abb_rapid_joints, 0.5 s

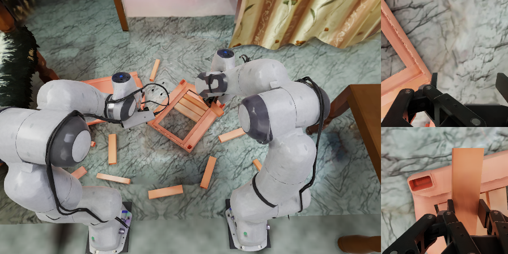R joints 8 15 4 -128 4 142 -31, 525 -177 97, -3 5 -100, -62 78 6, 35. L joints -1 2 -13 -149 -1 147 -37, 409 196 91, -6 -1 -100, -39 92 1, 80. Camera -129 -30 1114, 46 -3 -89, -3 -100 2
T_ROB_R: MoveAbsJ [8.5,15.4,3.7,-128.0,4.1,142.1,-30.6], vmax, fine, tool0;
T_ROB_R: g_MoveTo 35.4;
T_ROB_L: MoveAbsJ [-1.2,1.6,-13.1,-149.1,-1.2,147.2,-37.0], vmax, fine, tool0;
T_ROB_L: g_MoveTo 79.7;

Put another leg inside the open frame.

T_ROB_R: MoveAbsJ [14.4,13.3,5.7,-129.8,-1.4,142.8,-24.1], vmax, fine, tool0;
T_ROB_R: g_MoveTo 0.0;
T_ROB_L: MoveAbsJ [1.9,-9.3,-8.3,-161.7,-3.0,150.9,-20.1], vmax, fine, tool0;
T_ROB_L: g_MoveTo 80.4;
